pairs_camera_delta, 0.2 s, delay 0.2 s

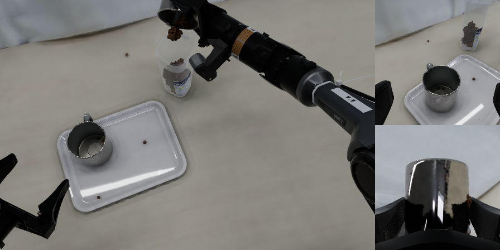R -8 -219 658, -73 -57 38, 33 19 92, 79. L -255 84 590, 38 -64 66, 91 38 -15, 99. Camera 773, 0 -35 -94

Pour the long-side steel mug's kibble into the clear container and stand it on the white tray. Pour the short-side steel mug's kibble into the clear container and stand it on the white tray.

R: position x=-4 y=+10 z=-5 rotation rx=+9.5 ry=+2.7 rz=-3.2 grip=-24 | L: position x=-1 y=+1 z=+0 rotation rx=-0.3 ry=-0.4 rz=-0.1 grip=+1
